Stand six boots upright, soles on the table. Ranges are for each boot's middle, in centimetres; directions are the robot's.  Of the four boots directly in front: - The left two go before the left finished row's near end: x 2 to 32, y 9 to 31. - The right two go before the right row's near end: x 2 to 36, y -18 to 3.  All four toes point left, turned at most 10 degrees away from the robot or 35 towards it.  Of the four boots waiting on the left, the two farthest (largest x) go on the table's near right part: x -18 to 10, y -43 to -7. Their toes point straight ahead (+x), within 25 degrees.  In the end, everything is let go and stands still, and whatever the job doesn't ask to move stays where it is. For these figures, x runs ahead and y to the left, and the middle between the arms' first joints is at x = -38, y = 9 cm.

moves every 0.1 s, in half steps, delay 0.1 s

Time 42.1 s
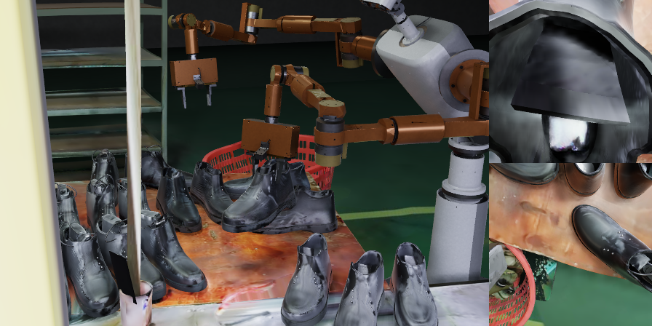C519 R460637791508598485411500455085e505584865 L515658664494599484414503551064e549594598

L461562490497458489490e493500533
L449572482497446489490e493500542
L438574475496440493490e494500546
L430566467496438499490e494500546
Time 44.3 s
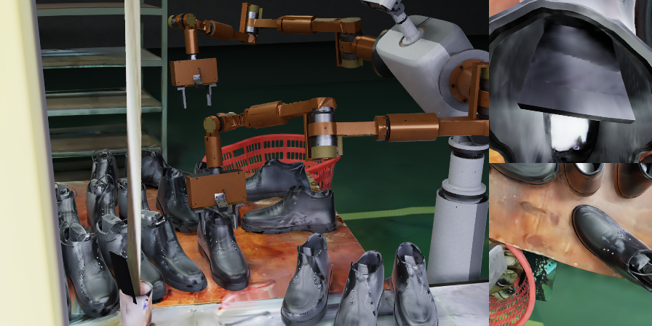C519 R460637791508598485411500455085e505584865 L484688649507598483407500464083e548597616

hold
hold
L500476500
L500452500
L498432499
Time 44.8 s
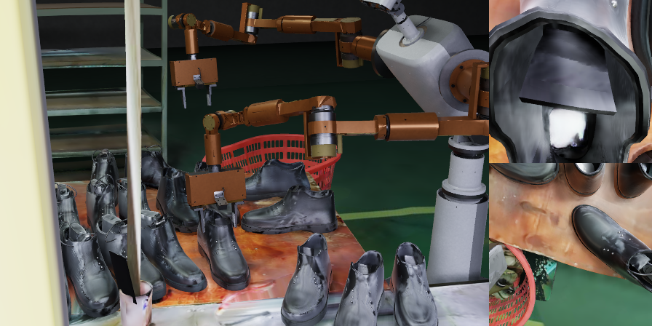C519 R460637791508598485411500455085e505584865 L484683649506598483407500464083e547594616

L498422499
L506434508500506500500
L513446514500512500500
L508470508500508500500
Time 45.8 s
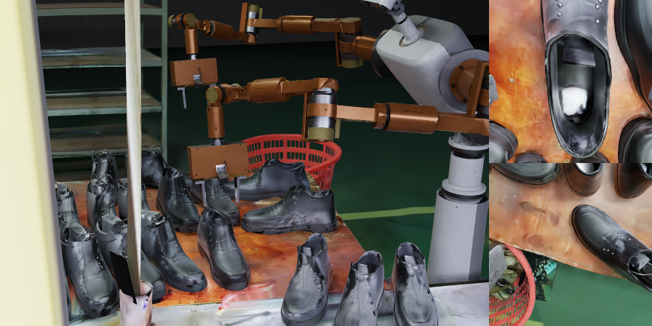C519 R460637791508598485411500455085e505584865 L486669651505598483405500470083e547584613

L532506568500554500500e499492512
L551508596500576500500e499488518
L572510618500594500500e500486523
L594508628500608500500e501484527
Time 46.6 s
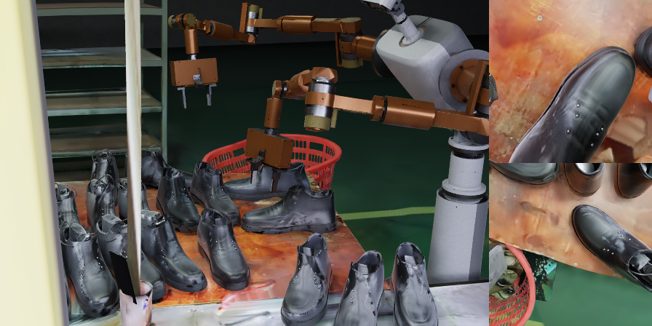C519 R460637791508598485411500455085e505584865 L522672695485598491455501589083e548579621

L622500563500586500500e503486521
L596500544500564500500e502490517
L558500524500538500500e501494511
L523500508500514500500e501498502
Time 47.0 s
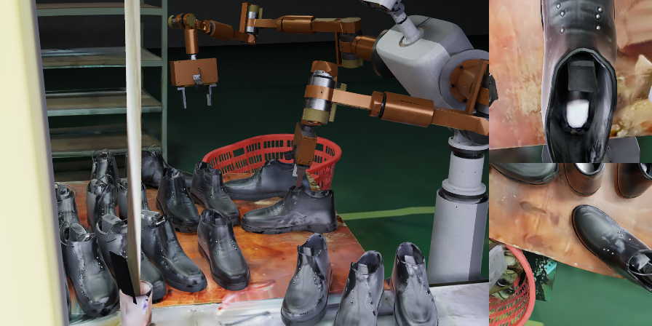C519 R460637791508598485411500455085e505584865 L543672705483599499503501600083e548577625

L504500501
hold
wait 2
L499512502
L497522503500496500500
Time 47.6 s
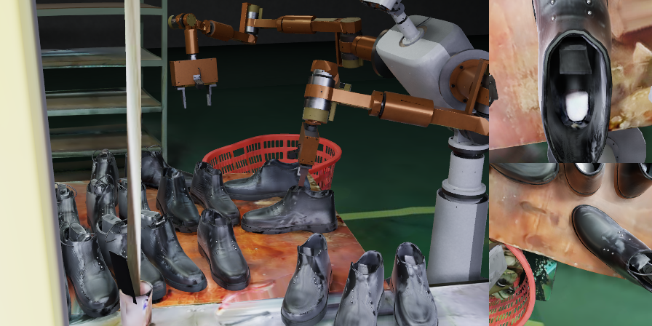C519 R460637791508598485411500455085e505584865 L543673706483599500504501600083e548578626

L496528501
L498522501
L500522500
L499526502
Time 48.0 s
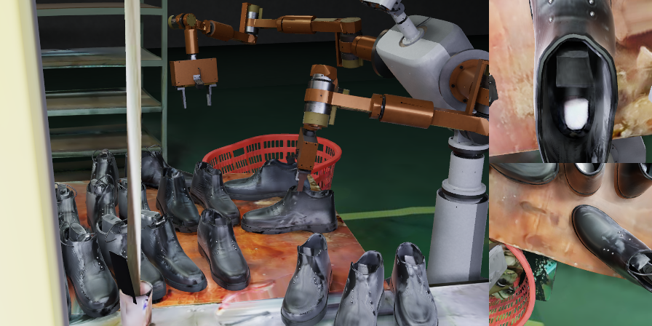C519 R460637791508598485411500455085e505584865 L542678706483599499502501600083e548580626

L500530500
L500528500
L500528500
L502530501
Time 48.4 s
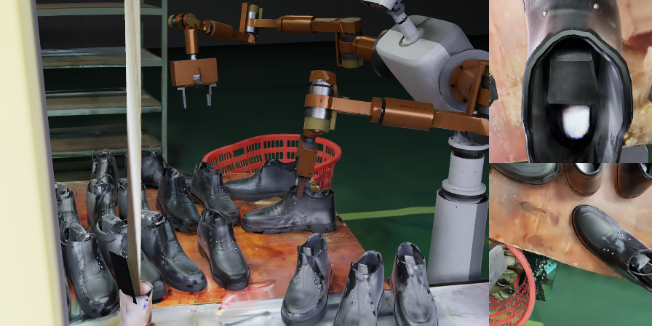C519 R460637791508598485411500455085e505584865 L542683706483599499502501600083e548584627

L502530501
L500522500
L501508498502498501460
L500502500502498501460
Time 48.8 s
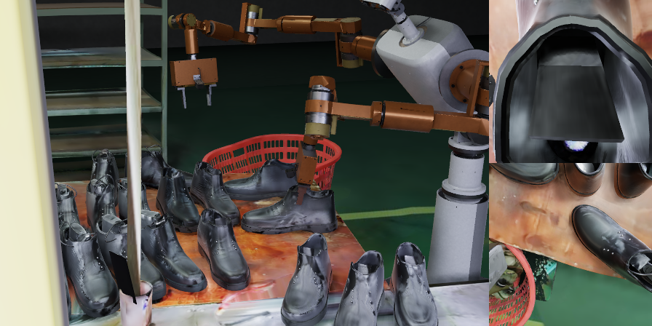C519 R460637791508598485411500455085e505584865 L542688706483598499501501600065e548587628

L499500502500500500460
L502500501500500500460
L502500501500500500460
L500500500500500500460
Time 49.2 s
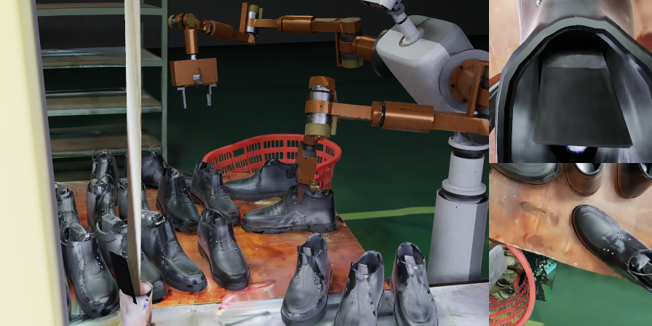C519 R460637791508598485411500455085e505584865 L542688706482598500501501600063e548586627

L500478500
L500456500
L492450490500490500490
L482454481500478500490
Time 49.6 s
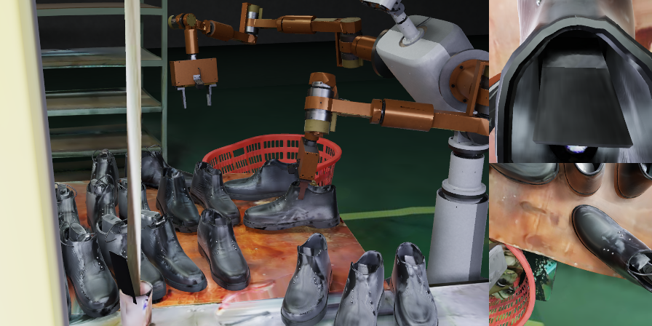C519 R460637791508598485411500455085e505584865 L543682705483599499499501600063e548583626

L477462471500470500490
L472468464500464500490
L471470461500462500490
L470468463500464500490
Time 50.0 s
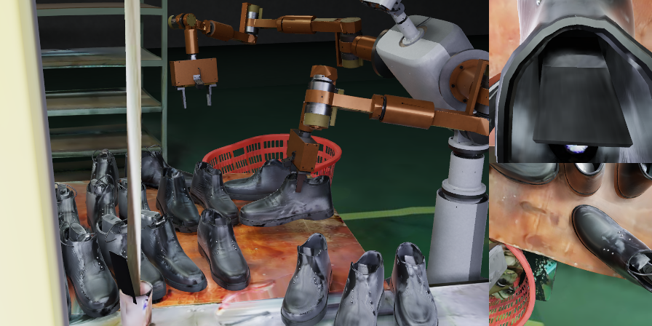C519 R460637791508598485411500455085e505584865 L538675698484599495473501596063e548579622

L477474469500470500490
L480480474499474502490
L489490487499486502490
L497496497
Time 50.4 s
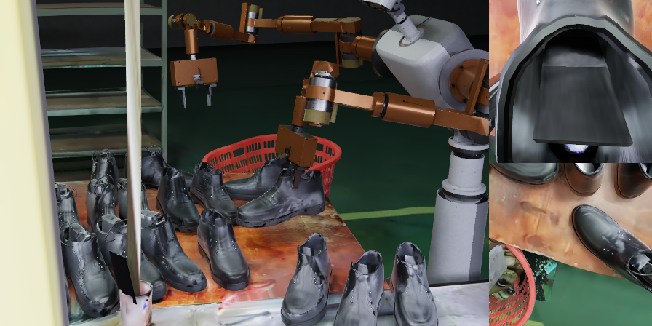C519 R460637791508598485411500455085e505584865 L533671693485598492456501590063e548576618

hold
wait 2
L499504496499494498490e501496502
L500516484496482493490e502488509
L500528469494466490490e504474516
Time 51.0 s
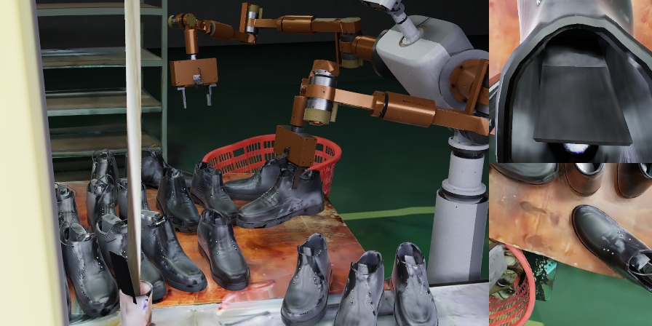C519 R460637791508598485411500455085e505584865 L533672691488599490450503587063e548574619

L497536456492452490490e505464522
L490536446490438491490e507456529
L478530442489426495490e510450532
L464520441492418500490e512448534
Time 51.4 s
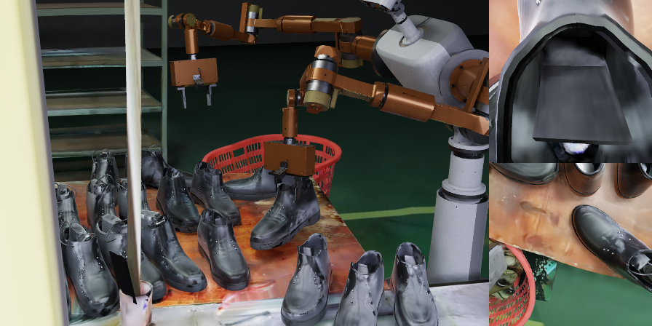C519 R460637791508598485411500455085e505584865 L532680681502598481418512555063e549566624

L449510441495416505490e515446531
L440500445497418510490e515450529
L434492453498422514490e516458527
L434486460500434515490e512466524
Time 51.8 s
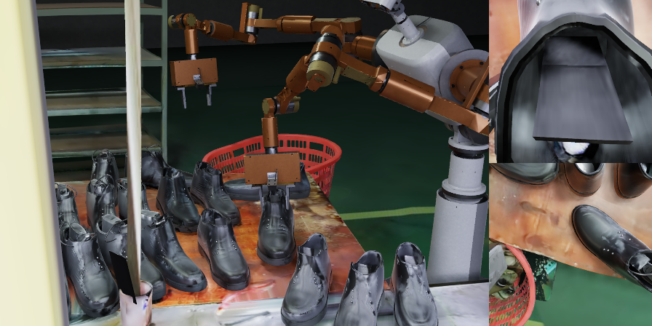C519 R460637791508598485411500455085e505584865 L520681669508598481400507496063e552557630

L446486471501452513490e510474517
L468490481500472508490e506486510
L487496493499490504490e503494505
hold
